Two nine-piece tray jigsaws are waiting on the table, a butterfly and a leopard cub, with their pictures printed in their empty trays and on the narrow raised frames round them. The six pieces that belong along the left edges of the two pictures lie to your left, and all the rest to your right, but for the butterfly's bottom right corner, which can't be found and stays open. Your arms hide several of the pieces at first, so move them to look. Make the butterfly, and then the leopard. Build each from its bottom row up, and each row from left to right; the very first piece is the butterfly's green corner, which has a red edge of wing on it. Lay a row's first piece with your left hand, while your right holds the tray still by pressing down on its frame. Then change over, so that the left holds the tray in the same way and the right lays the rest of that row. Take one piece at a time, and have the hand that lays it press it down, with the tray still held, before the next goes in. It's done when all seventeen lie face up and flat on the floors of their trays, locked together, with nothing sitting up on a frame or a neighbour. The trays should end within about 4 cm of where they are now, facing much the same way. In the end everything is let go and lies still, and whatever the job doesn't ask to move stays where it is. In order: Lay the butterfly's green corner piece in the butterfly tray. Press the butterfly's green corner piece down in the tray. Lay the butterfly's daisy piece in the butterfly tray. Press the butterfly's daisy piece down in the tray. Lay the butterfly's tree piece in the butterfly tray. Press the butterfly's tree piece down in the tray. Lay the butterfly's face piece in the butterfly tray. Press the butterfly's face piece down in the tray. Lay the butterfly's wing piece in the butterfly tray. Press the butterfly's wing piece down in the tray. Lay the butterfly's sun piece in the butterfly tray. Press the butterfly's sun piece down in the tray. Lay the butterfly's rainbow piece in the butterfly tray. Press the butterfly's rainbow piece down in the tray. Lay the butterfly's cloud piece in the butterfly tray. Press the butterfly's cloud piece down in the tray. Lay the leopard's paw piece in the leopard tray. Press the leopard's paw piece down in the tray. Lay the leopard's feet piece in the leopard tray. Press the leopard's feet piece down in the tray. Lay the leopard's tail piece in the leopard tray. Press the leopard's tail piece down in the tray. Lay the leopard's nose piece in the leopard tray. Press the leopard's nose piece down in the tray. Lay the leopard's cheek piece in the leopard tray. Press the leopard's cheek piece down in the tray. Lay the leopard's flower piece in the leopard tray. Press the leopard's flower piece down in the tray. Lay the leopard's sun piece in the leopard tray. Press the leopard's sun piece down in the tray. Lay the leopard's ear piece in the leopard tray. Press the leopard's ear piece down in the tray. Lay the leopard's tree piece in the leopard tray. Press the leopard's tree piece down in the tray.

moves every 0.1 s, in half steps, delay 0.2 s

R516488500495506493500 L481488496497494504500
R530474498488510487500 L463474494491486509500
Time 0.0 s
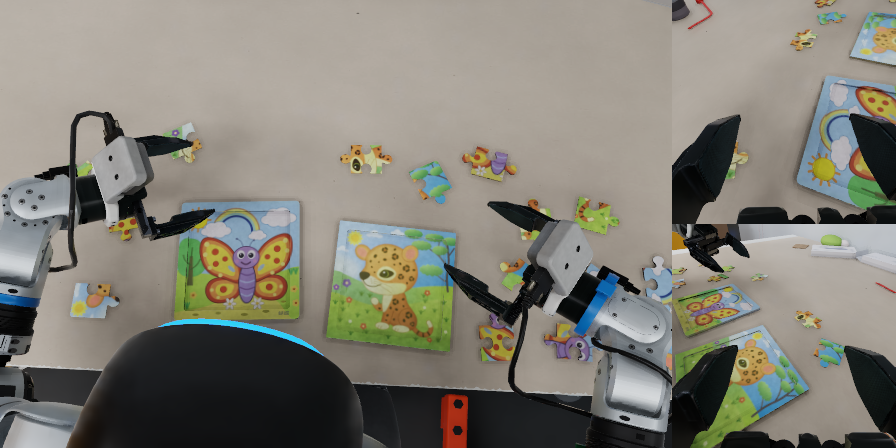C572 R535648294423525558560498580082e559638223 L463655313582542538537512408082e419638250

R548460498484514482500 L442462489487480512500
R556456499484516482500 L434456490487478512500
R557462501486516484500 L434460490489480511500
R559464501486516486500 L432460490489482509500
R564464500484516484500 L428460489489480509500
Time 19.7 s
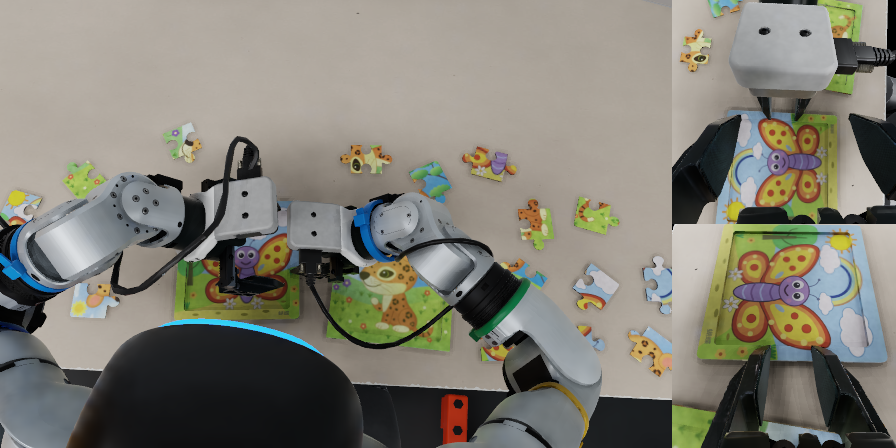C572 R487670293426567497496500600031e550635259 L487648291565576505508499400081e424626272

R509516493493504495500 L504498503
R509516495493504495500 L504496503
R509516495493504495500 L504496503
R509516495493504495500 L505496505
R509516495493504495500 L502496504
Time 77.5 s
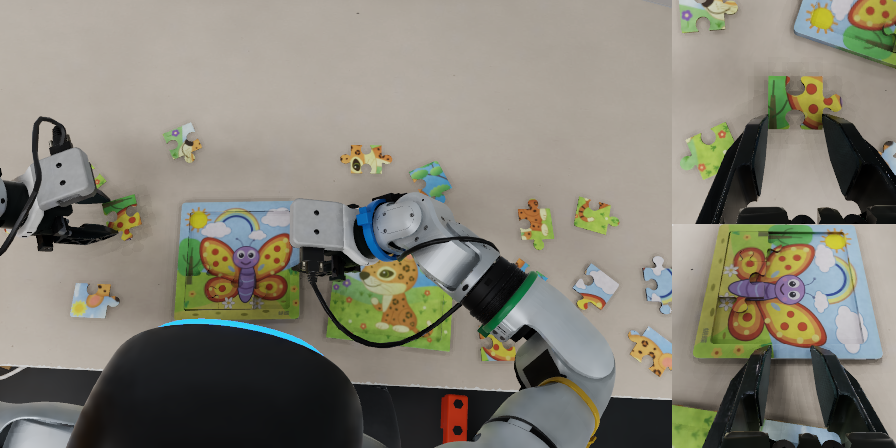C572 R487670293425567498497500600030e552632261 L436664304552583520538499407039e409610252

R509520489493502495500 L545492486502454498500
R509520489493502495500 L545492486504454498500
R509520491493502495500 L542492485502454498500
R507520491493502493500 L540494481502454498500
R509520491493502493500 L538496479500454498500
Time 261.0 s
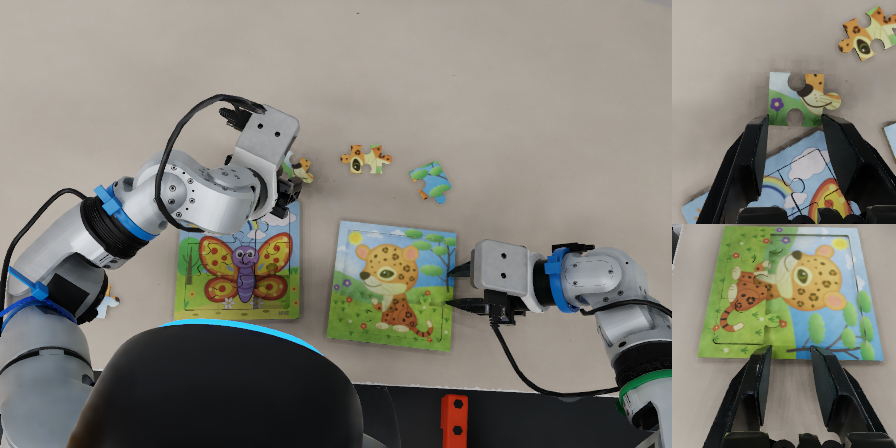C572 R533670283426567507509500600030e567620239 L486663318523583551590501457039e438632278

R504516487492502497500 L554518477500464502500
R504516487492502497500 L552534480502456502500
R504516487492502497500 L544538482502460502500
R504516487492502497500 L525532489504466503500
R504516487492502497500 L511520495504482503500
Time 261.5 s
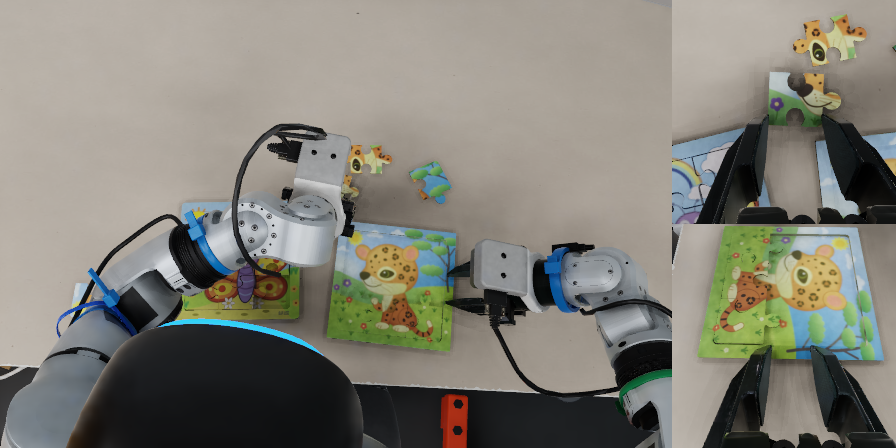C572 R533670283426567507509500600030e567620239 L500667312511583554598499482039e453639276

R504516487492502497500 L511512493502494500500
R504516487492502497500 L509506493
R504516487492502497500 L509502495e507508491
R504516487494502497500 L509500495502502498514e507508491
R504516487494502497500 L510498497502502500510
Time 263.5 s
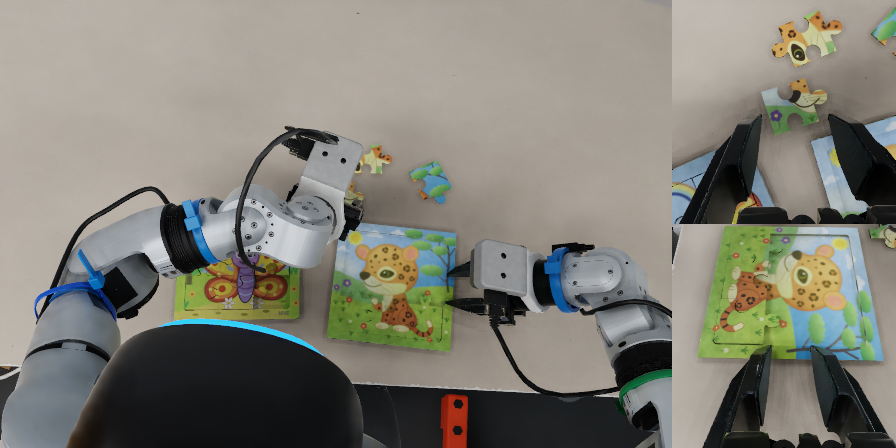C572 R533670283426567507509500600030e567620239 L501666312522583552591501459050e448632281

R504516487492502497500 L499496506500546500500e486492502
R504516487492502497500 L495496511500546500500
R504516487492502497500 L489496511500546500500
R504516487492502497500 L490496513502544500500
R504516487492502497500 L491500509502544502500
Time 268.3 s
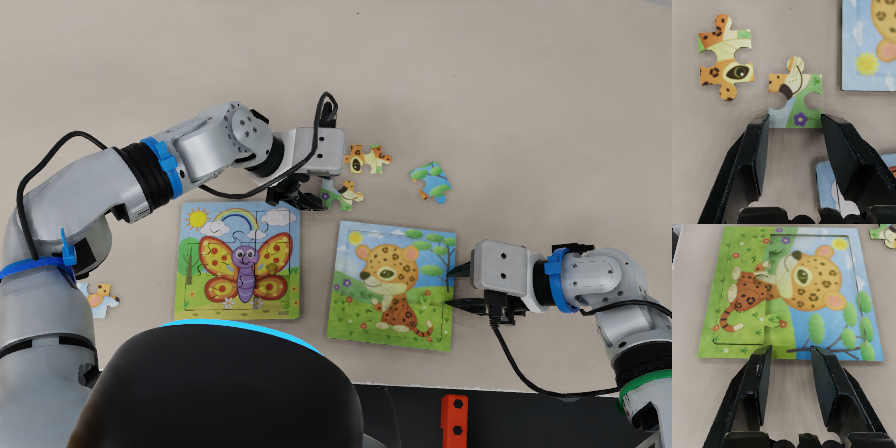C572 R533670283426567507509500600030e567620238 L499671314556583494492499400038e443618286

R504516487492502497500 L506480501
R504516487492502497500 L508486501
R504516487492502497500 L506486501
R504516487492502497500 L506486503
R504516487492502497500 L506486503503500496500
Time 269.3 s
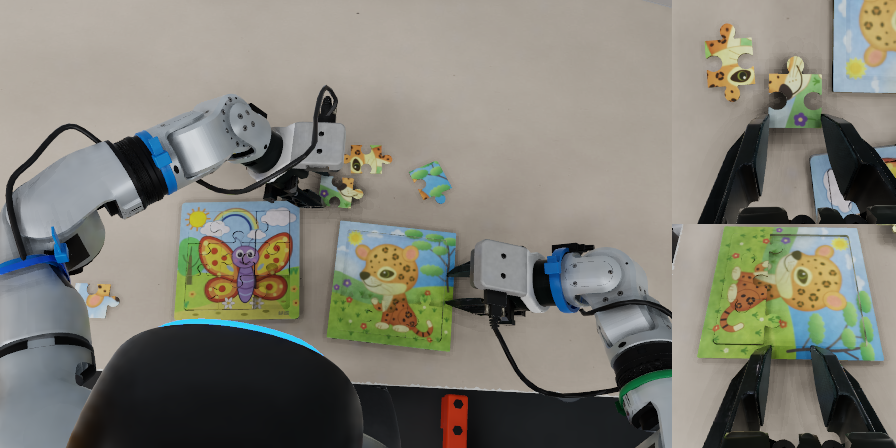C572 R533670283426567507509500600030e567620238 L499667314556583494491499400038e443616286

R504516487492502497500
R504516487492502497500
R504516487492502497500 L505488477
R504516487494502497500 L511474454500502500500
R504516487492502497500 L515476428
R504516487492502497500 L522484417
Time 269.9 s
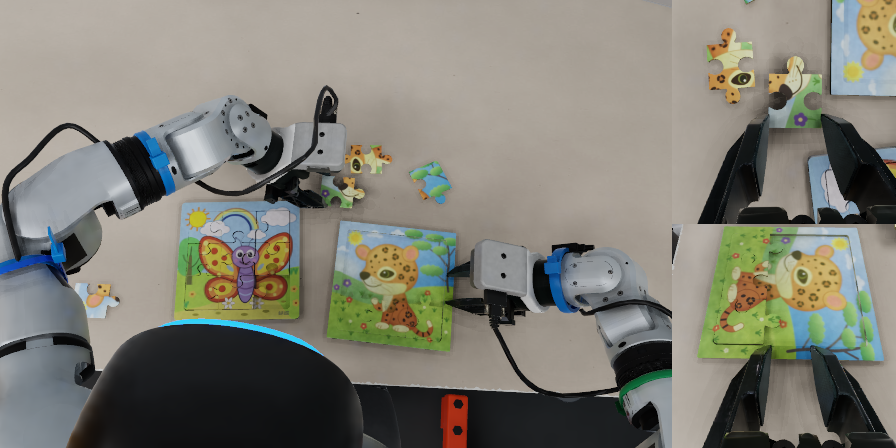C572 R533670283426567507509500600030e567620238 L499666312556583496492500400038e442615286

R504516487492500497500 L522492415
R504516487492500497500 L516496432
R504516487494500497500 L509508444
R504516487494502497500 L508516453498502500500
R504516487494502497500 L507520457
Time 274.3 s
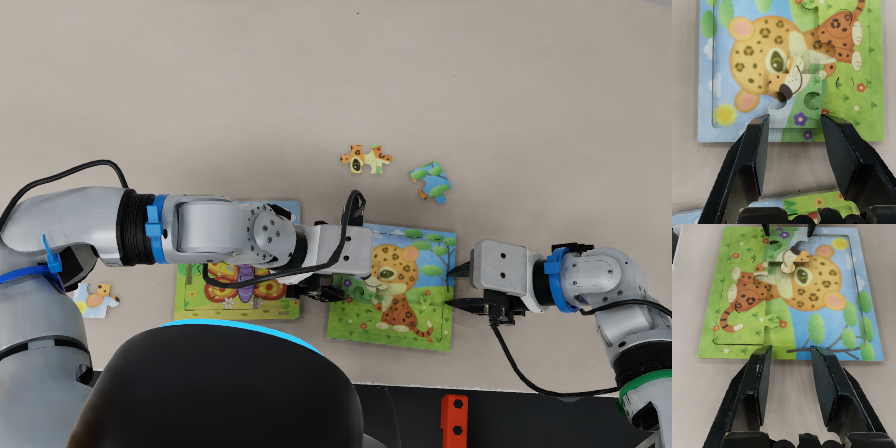C572 R533670283426567507509500600030e567620239 L506669286556583493489499401038e439620284

R504516487494502497500
R504516487492502497500
R504516487492502497500
R506516487492502497500 L500500500500502500514
R504516487492502497500 L500500500500502500510
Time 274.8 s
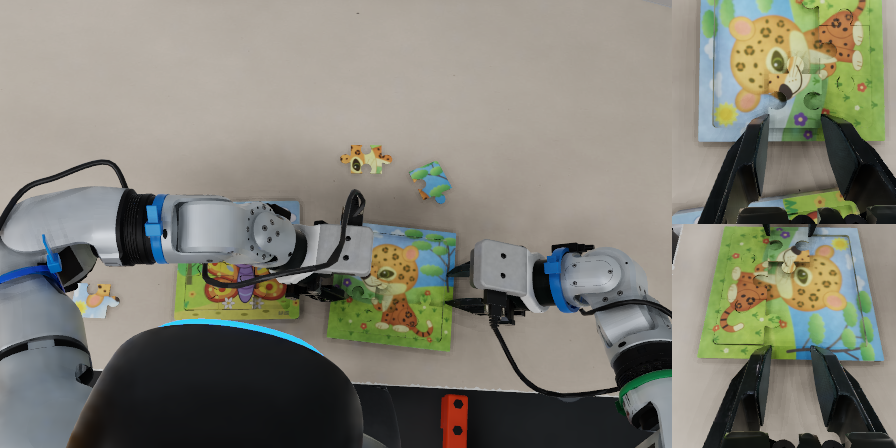C572 R533670283426567507509500600030e567620238 L506669286556583494490499401038e439620284

R504516487492502497500 L500500500500500500505
R504516487492502497500
R504516487492502497500
R504516487492502497500
R504516487494502497500 L500492500
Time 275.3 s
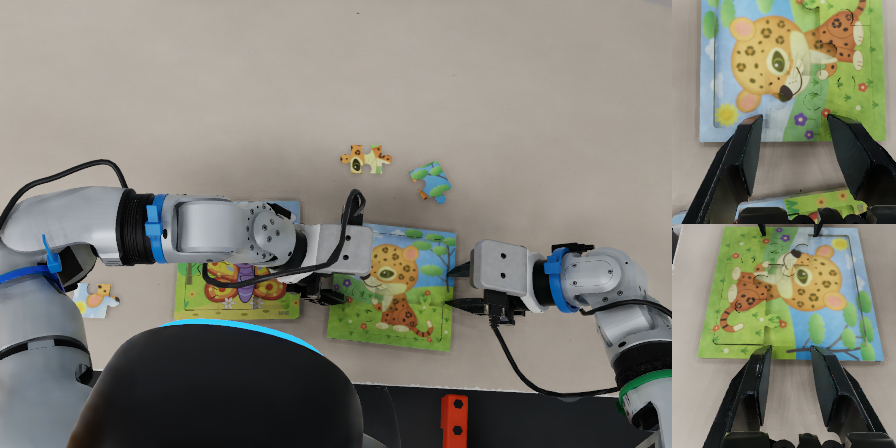C572 R533670283426567507509500600030e567620239 L506669286556582494489500401048e439620284

R504516487492502497500 L500482500
R504516487492500497500 L512484497500500500460
R504516487492500497500 L523490493500502500460
R504516487494502497500 L523502493498502500474
R504516487494502497500 L518508500498500500493
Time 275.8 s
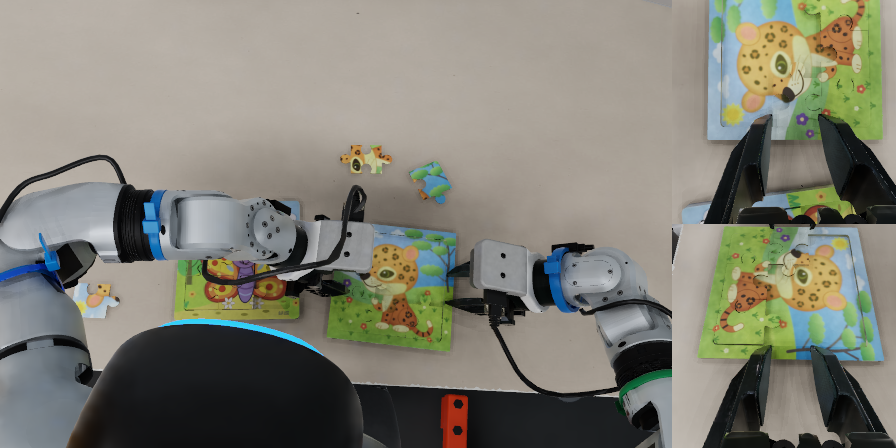C572 R533670283426567507509500600030e567620239 L506667286556583494489500401024e440619284

R504516487494500497500 L508512501
R504516487492502497500 L504514500
R504516487492500497500 L500514500
R504516487494502497500 L496516497500500502500
R504516487494502497500 L498512496
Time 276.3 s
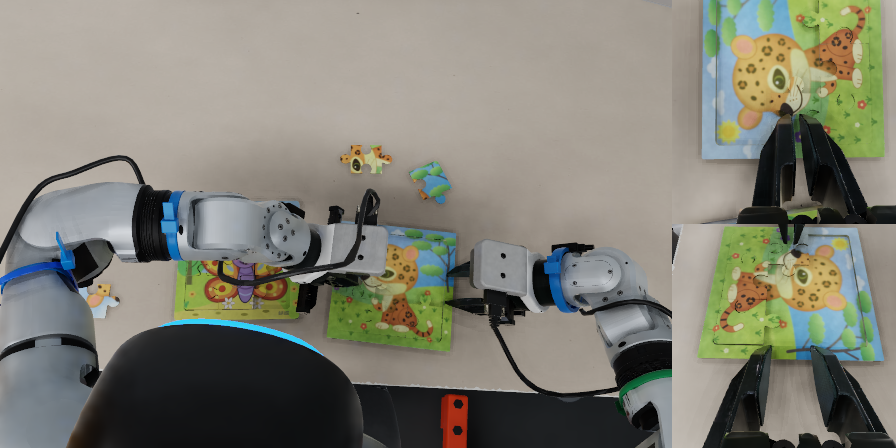C572 R533670283426567507509500600030e567620239 L509669286556583493489499401006e443621285

R504516487494502497500 L493512495499500504500
R506516487492502497500 L491516493
R504516487492502497500 L489518493497498506500
R504516487492500497500 L487520494497498506500
R504516487492500497500 L485520494497498506500
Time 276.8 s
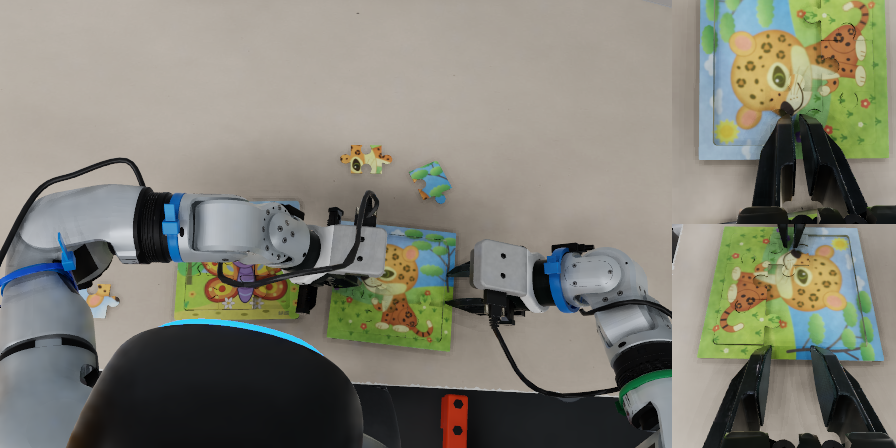C572 R533670283426567507509500600030e567620238 L509670286556583493489500401006e443621285

R504516487492502497500 L487518494497498506500
R504516487494502497500 L487518494497500506500
R504516487494502497500 L487518494497500508500
R504516487494502497500 L487518494497500508500
R504516487492502497500 L487518494497500508500
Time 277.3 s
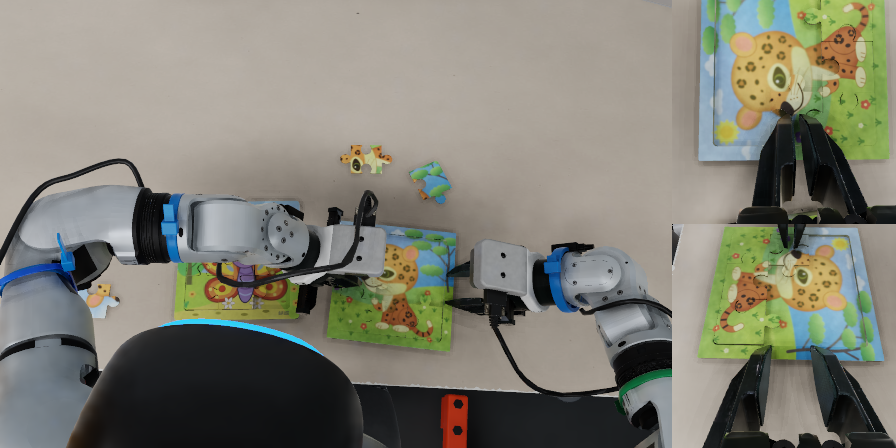C572 R533670283426567507509500600030e567620239 L509670286557582493489499401006e442621285

R504516487492502497500 L487518492497500508500
R506516487492502497500 L487518492497500508500
R504516487492502497500 L487518492497500508500
R504516487492502497500 L487518494497498508500
R504516487494502497500 L487518494497498508500
R504516487494502497500 L487518494497500508500
R504516487492500497500 L487518494497500506500
R504516487492500497500 L494504497499500504500
R504516487492502497500 L500488502500500500500
R504516487494502497500 L496478502499500490500
R504516487494502497500 L494468501497500478500
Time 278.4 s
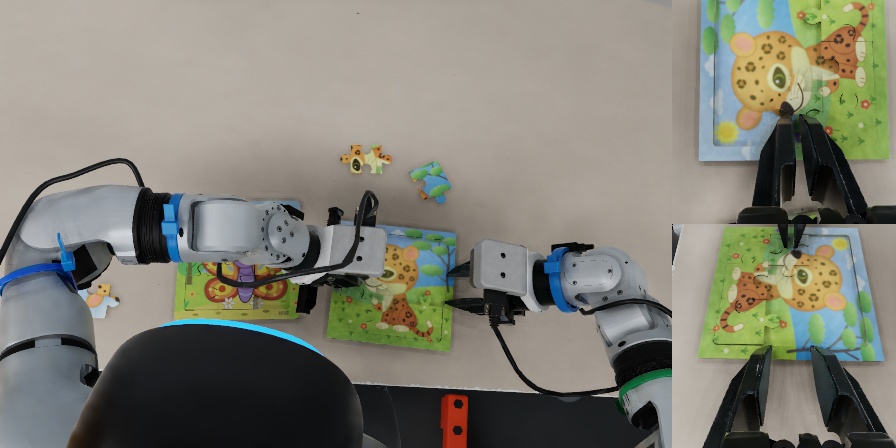C572 R533670283426567507509500600030e567620239 L509670286556583494489500401006e441621284

R500502496496500499500 L480476498496502464524
R495488507500500502500 L466490498497504456524
R495476507500506500500 L474496499500504468514
R497466506502510500500 L498490496504508479500
R490452515501524496500 L511490493501508492500
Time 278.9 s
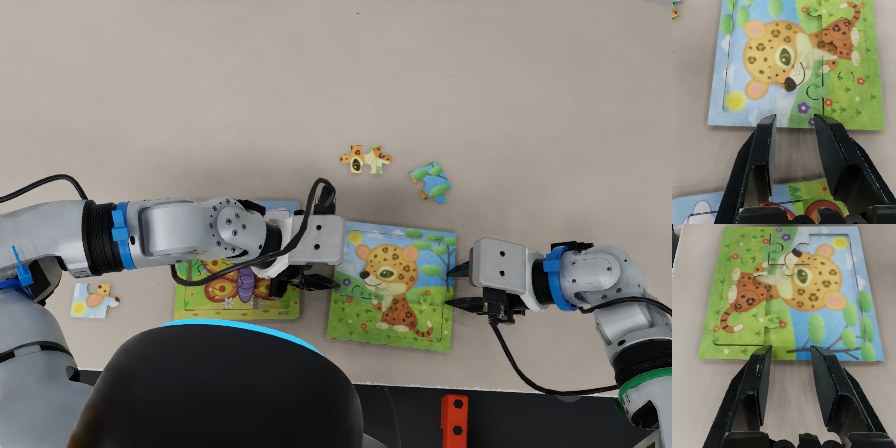C572 R533670283426567506510502599030e567619238 L502668288569572493492498400028e431621280

R483448524501534494500 L503498496
R474464533499540492520
R467480542497542494520
R466492549497544492511
R468496548495544493500
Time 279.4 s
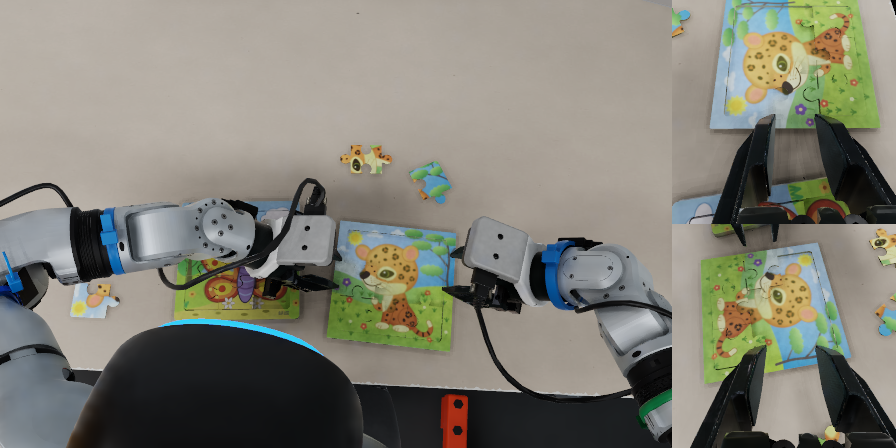C572 R531662288434572521531501595043e569612236 L502666287573568491489499401029e429622278

R469498546495544491500
R471500546493544491500
R475500543493544491500
R475500543491546491500
R477500543491546491500
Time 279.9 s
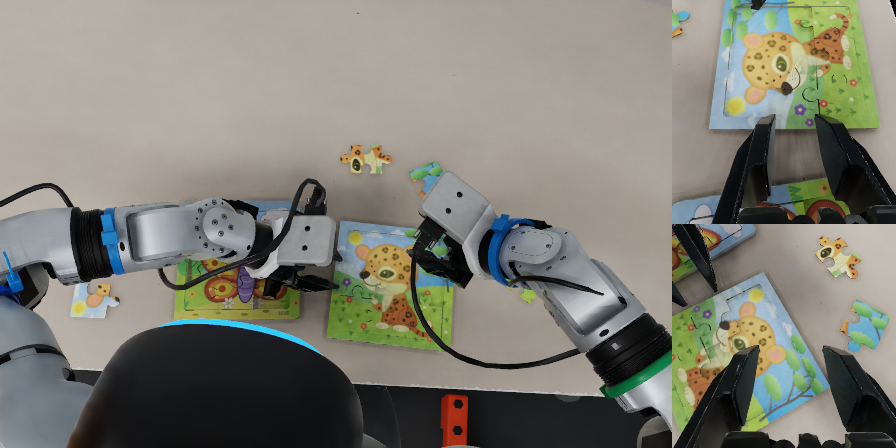C572 R524661299448576539560501580049e567615244 L503666287573567491489499401029e429622278

R477498543489546491500
R479498545489546491500
R477496545489544493500
R478496547489544495500e443528557
R480496547489546495500e442522551
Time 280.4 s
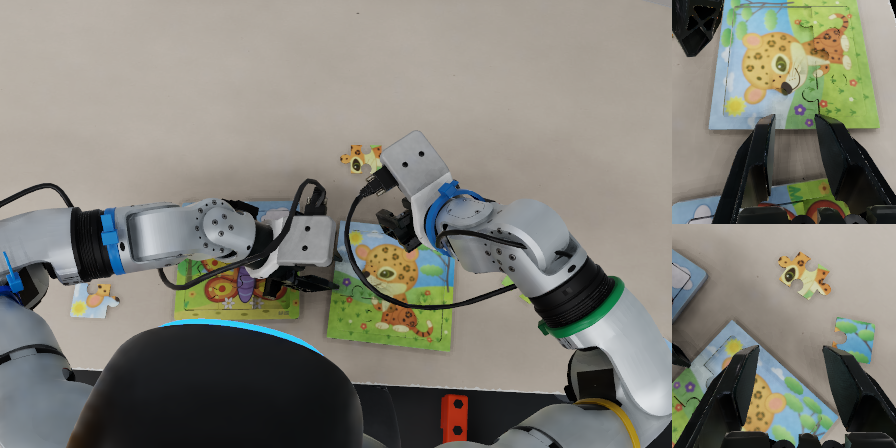C572 R517662309468582547583500556049e559623257 L503666287573567491489499401029e429622278

R478496547490546497500
R482492547492544497500
R484494534494530501500
R497498527498526498500
R503504524500524496500
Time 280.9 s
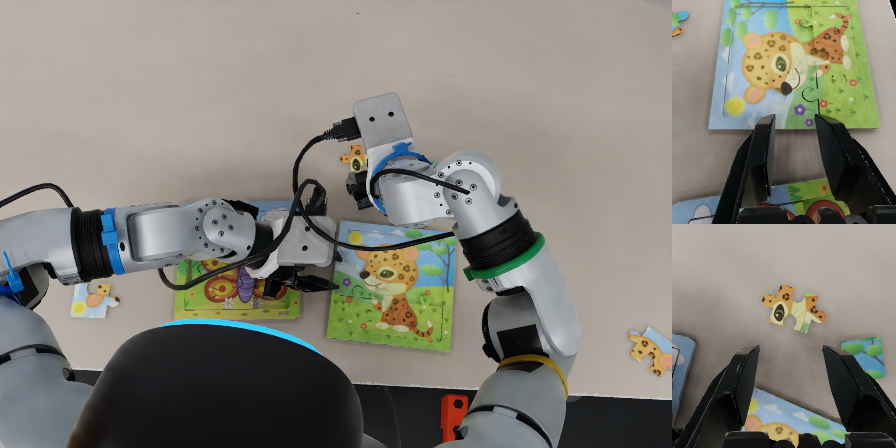C572 R511663318485587547596501527049e544630268 L503666287573567491489499401029e429622278

R489506522500522498500
R490506519500520498500
R492504515500514498500
R494504513500512498500e468510506
R494504513500512498500e466512504
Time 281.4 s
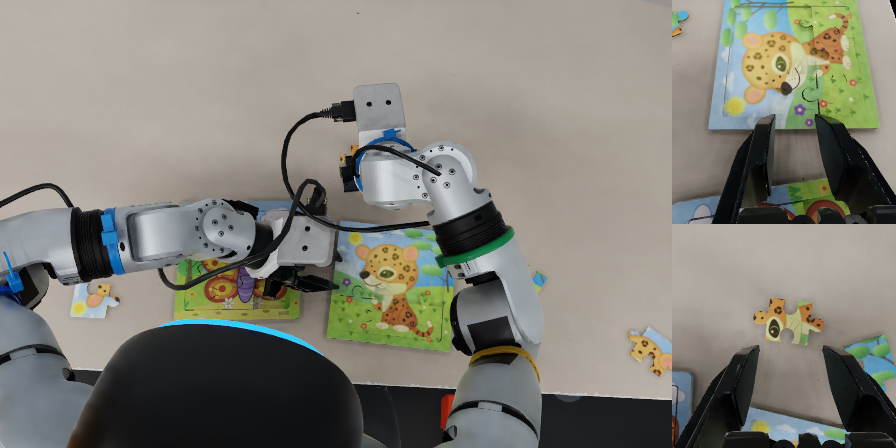C572 R511665322494589545599501511049e538632270 L503666287573567491489499401029e429622278

R494506513500512500500
R503502512502512498500
R497498508502506500500
R493494505
R495494505
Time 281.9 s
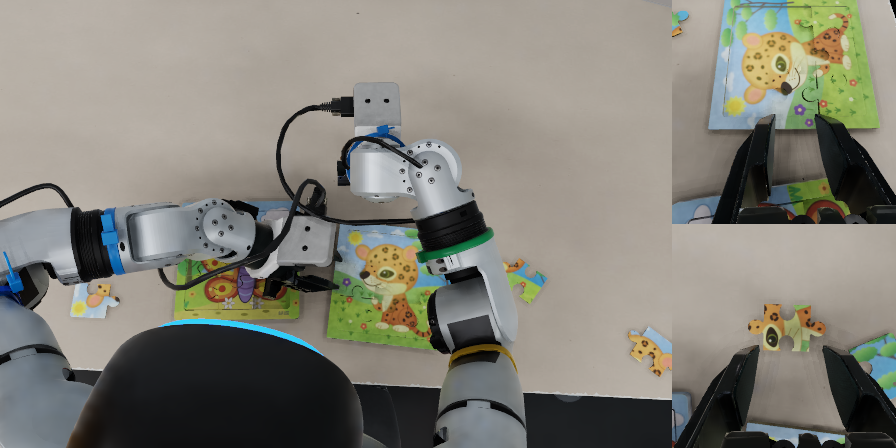C572 R511668323499590543600500502049e533633271 L503666287573567491489499401029e429622278

R493492505
R493492505
R493492505
R495492505
R496496502
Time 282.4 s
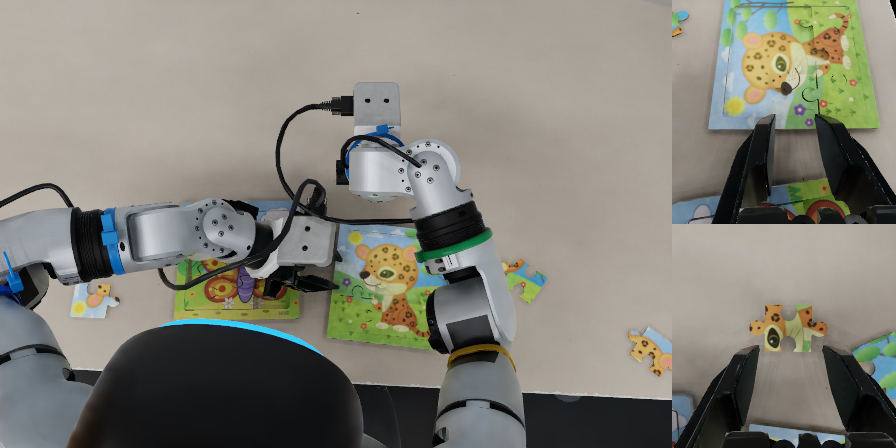C572 R510668323499590543600501501049e533633271 L503666287573567491489499401029e429622278

hold
hold
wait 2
R500506500
R500512500500502500500 L500500498
R500510500 L500508498
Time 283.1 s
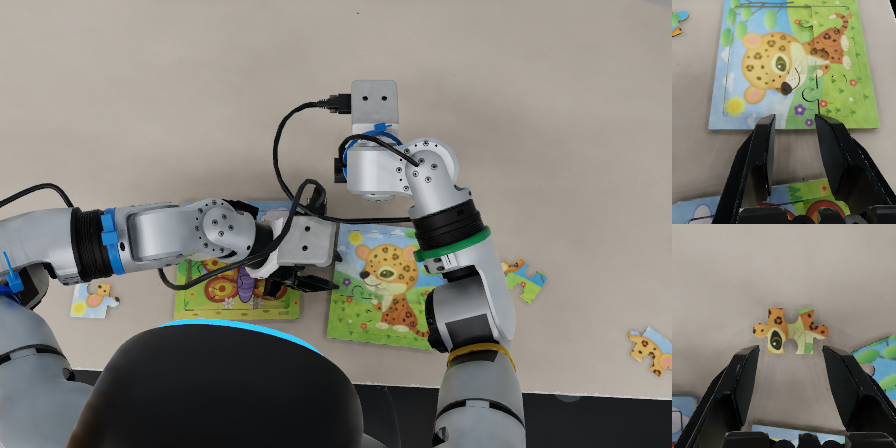C572 R510667324499590544600500502049e533633271 L503666287573567491489499401029e429622278

R500508498 L500516498
R502514498 L500518500
R502522498500502500500e487516492 L500516502
R503528496498502498500e487518492 L496516500500498504500
R507528495 L492518499499498506500
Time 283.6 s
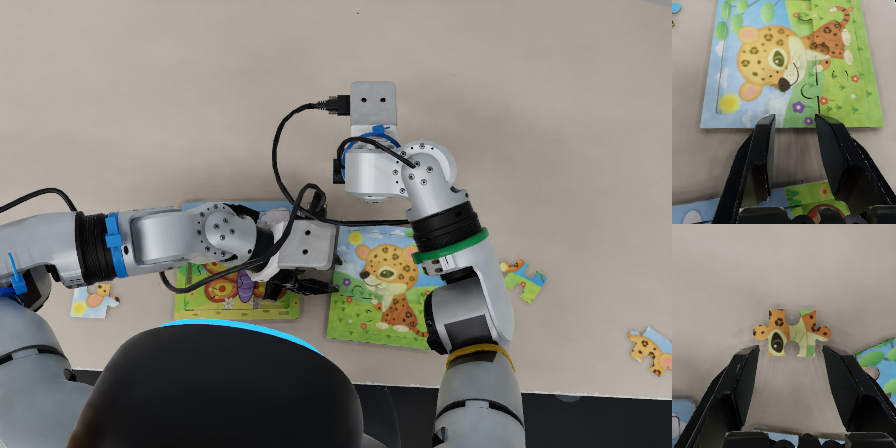C572 R510669324499589545600500501049e532634270 L503669287573567491489499401029e429623278

R512518497 L485520496497498508500
R505512495 L483524496497498510500
R505510493496502499486 L483524496497496510500
R505510493496502499486 L483522496497496508500
R503512494494502501491 L483522496495496509500
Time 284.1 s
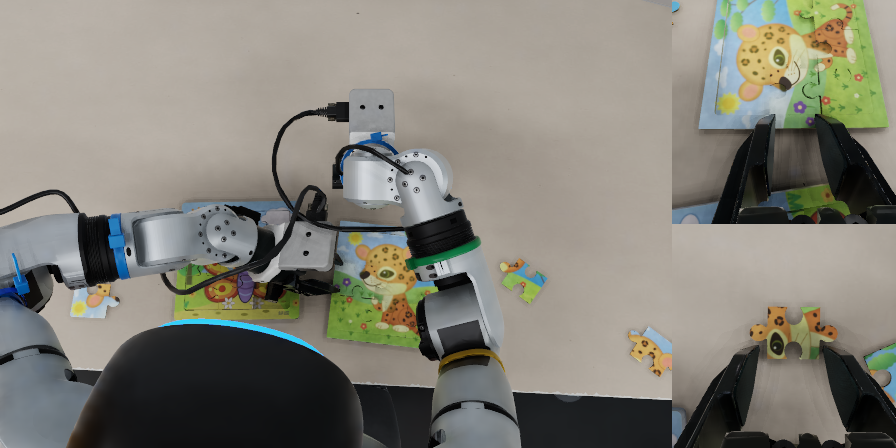C572 R509672324500589546600500501046e531636269 L503669287574567491489499401029e429624278

R505510493 L483522496495498509500
R505510493 L483520496495498511500
R503510494 L483520494495498511500
R503502496498500498507 L483520494495498511500
R502494498 L483520496495498511500
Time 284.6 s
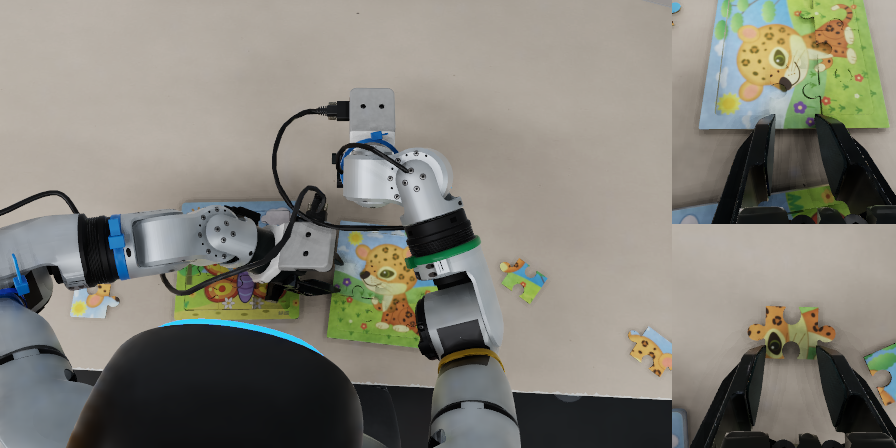C572 R510672324500589545600500500038e531636270 L503669287574567491489500401029e429624277

R502492498500500500500 L483520496497498510500
R500486500 L483520496497498508500
R498480502 L485520496497498508500
R497476504 L484520498497498508500
R495472507 L483520496495498511500
R493476507 L485518494495498509500
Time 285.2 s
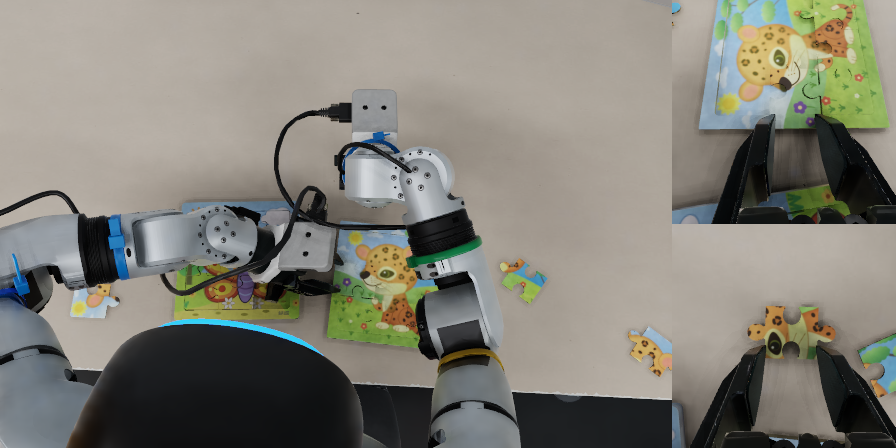C572 R511671323501590543600499500038e531636270 L503669287574567491489500401029e429624277

R493482507 L485518494495498509500
R493486507 L485518496495498509500
R493486507 L485518496495498509500
R495486507 L485518494495498509500
R495486507 L485518494495498509500
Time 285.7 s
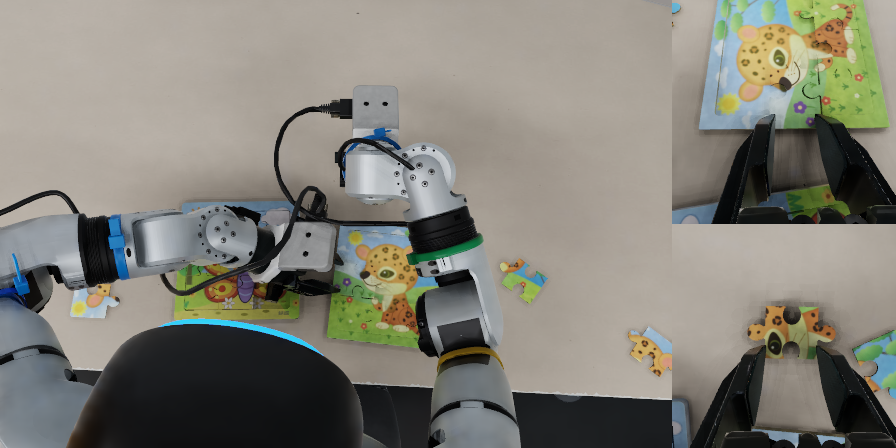C572 R511670323501590543600499500038e531635270 L503669287574567491489500401029e429624277

R495490505 L485518494495498509500
R498494502 L485518494495498509500
L485518494495498509500
L485520496495498509500
L485520496495498509500
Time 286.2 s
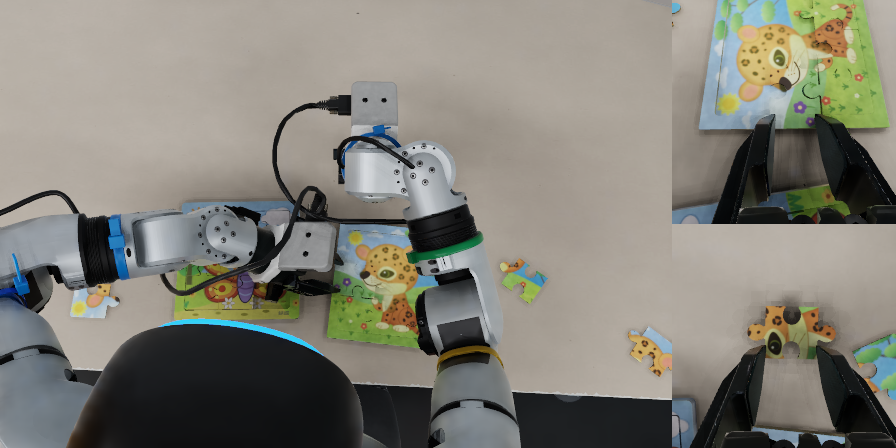C572 R510668324500589545600500500038e531635270 L503669287574567491489500401029e429624277

L485518494495498509500
L485518494495498509500
R505486493500488500500 L485518494495498509500
R511474489500476500500 L485518496495498509500
R521478477500462500500 L485518496497496508500
R524488469500454500500 L485518494495498509500
R528498462498450502500 L485518496495498509500
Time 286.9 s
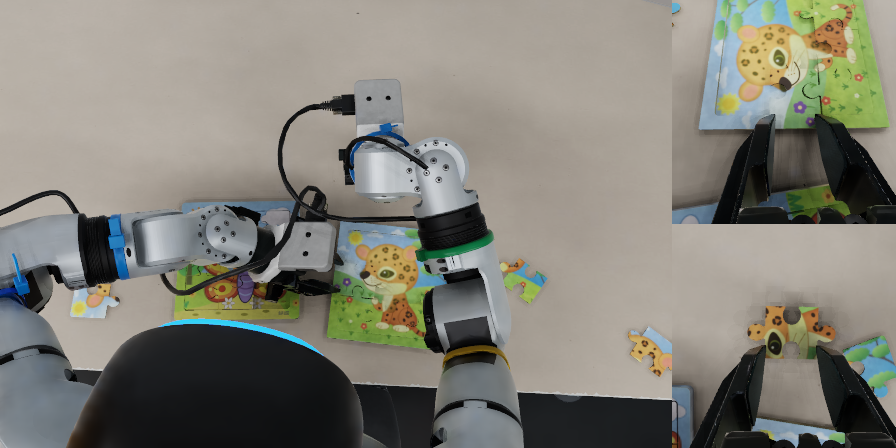C572 R512665323497589545600499508038e534634270 L503669287574567491489500401029e429624277

R527502458498450502500e564484480 L483520496495496511500
R531504458498452500500e573472475 L485518496495498509500
R533506458500450496500 L485518494495498509500
R525510457498448498500 L483520496497498510500
R532508462500452498500 L485518494495498509500
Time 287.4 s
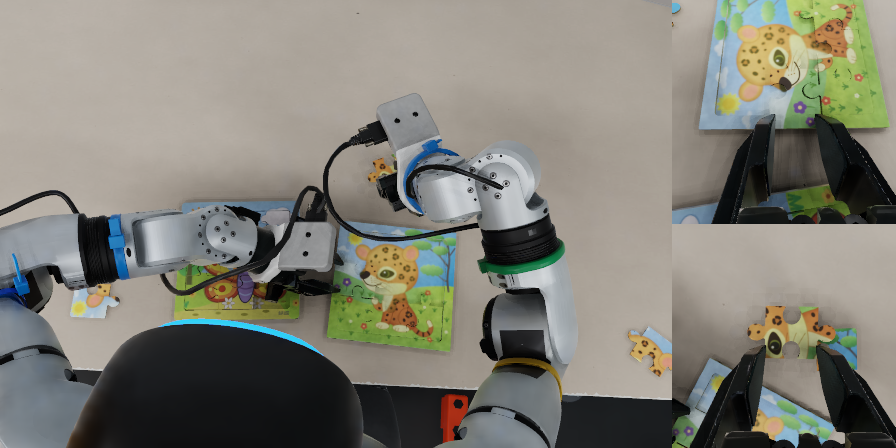C572 R519663315480589541591501542038e547629266 L503669287574567491489500401029e429624277

R530508462498452498500 L485520496495496509500
R524506465500450500500 L485520496495496509500
R528506464500450500500 L485518496495498509500
R532506466500450502500 L485518496495498511500
R532504466500450500500 L485520494495498509500
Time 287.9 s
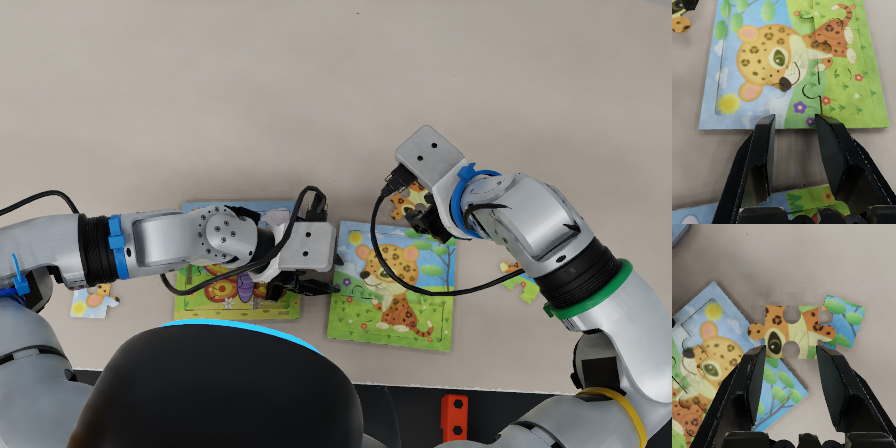C572 R526664306468590530569501572038e560618258 L503669287574567491489500401029e429624277

R534502468502450500500 L485518494497498508500
R536502467502450500500 L485518496497498508500
R540502467502452500500 L485518496495498509500
R542502469502452498500 L483520496495496509500
R544502466502454498500 L485518496495496509500
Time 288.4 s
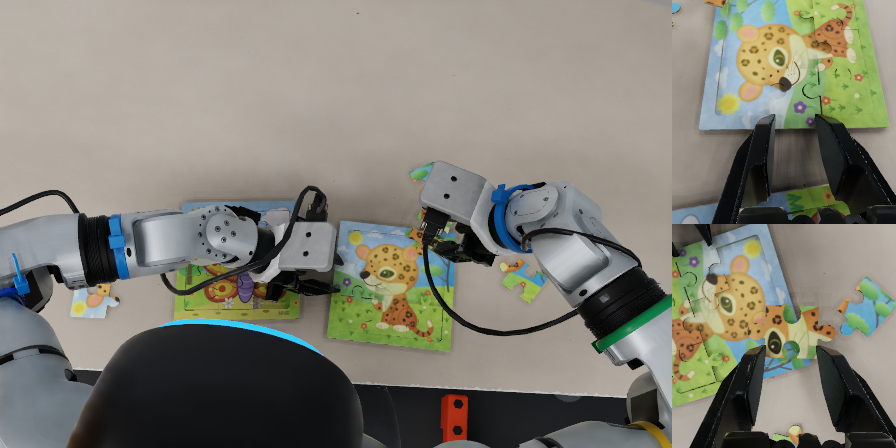C572 R532664298457589516537502593038e565611250 L503669287574567491488500401029e429624278

R544502466502452498500 L485518494495498509500
R548502464502454498500 L483520496495498511500
R546500466502454498500 L485520496497498508500
R548502464502454498500 L485518496497496508500
R548502464500454498500 L485518496495498509500
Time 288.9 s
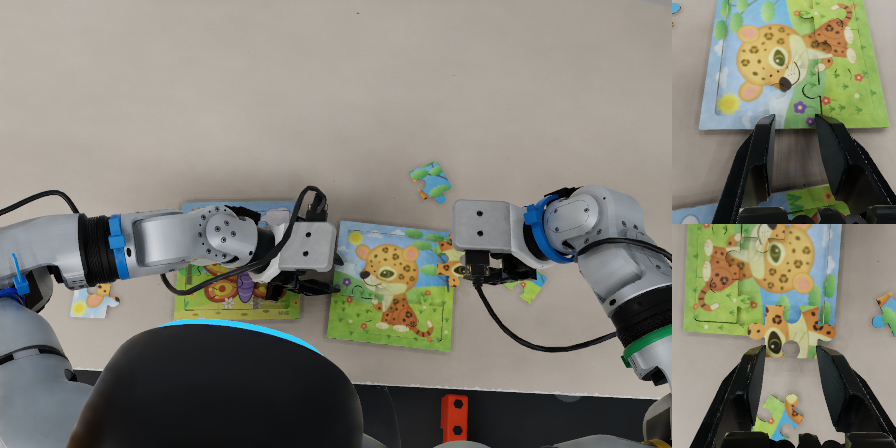C572 R539664290453588500501501600038e567610246 L503669287574567491488500401029e429624278

R550502462500454498500 L485518496495498509500
R548502462500454498500 L483520496495496509500
R548502462500454498500 L485518494495498509500
R546502462502454498500 L485518494495498509500
R548500462502456498500 L485520496495498509500
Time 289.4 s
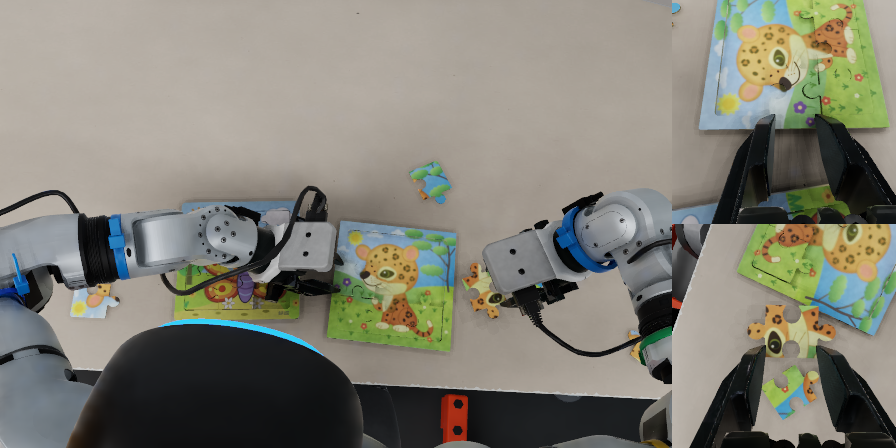C572 R547664282456588483464501593038e567611247 L503669287574567491489500401029e429624278

R548504462502456498500e494488519 L485518496495498509500
R545510458498454498500 L485518496495498509500
R543528456496456499500 L485518494497498508500
R539542457494456499500 L485518494497498508500
R533540470498464496500 L485518494495498509500
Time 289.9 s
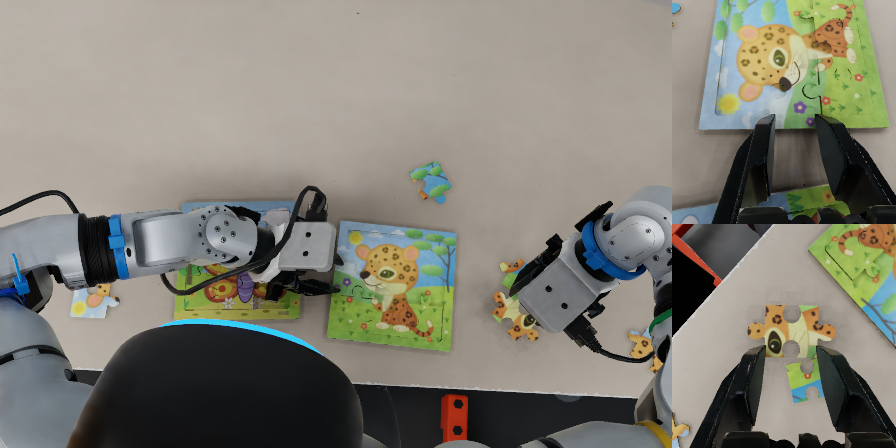C572 R554664275466589470433499574038e565611251 L503669287574567491488500401029e429624278

R528532478500472496500 L483520496495496511500
R522520485499488494500 L483520496495496511500
R517514490498496496500 L483520496495496511500
R517508492497504494500 L483520496495498509500
R513504494498504496500 L483520496497498508500
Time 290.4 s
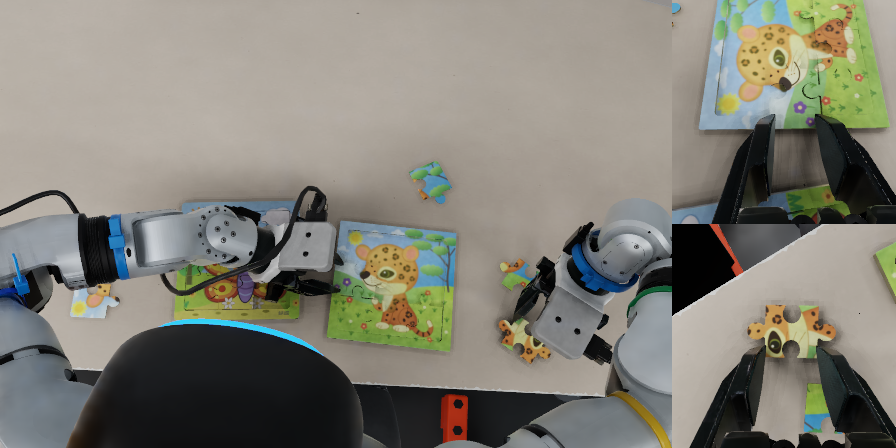C572 R558671271473589462417499555038e562616256 L503669287574567491489500401029e429624278

R513502494498504496514 L485518496497498508500
R513502494498504496511 L485518496495498509500
R511502495500504496507 L483520496495498511500
R509502495 L485518496495498509500
R505502495 L485518494495498509500
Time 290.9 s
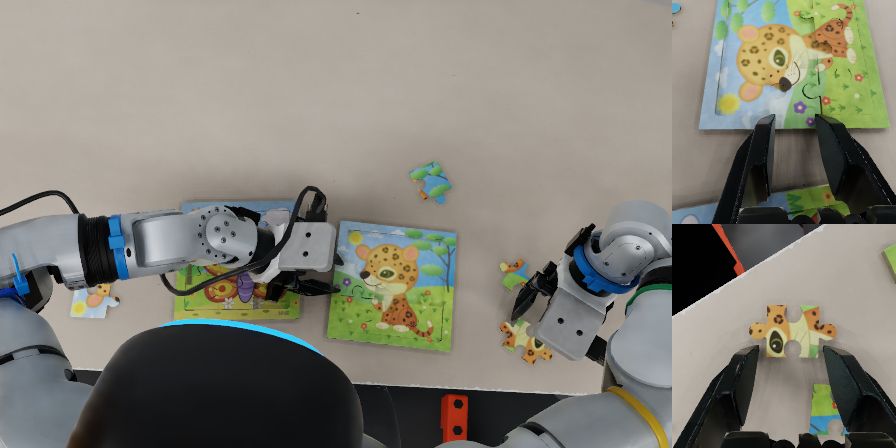C572 R559671271474588462417499556049e562616256 L503669287574567491489500401029e429624277

L485518496495498509500
R500490500 L485518494495498509500
R500478500 L485518494495498509500
R498472498498512502500 L485518494495498509500
R496474499496524502500e507464493 L485518496495498509500
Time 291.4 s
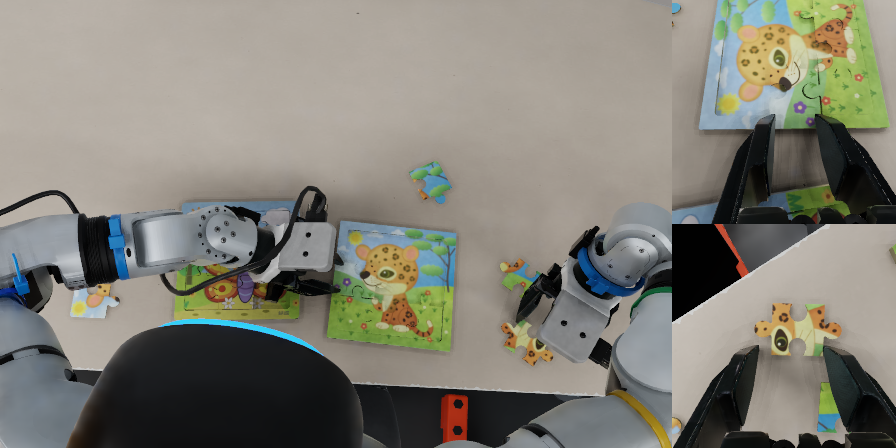C572 R560670270475589462417501556049e562615256 L503669287574567491489500401029e429624277

R496484497496536502500e509468489 L485518496495498509500
R497496494494542503500 L485518494495498509500
R497506488493546505500 L485518494495498509500
R494502497497548504500 L485518496495498509500
R494500499499548504500 L485518496495498509500
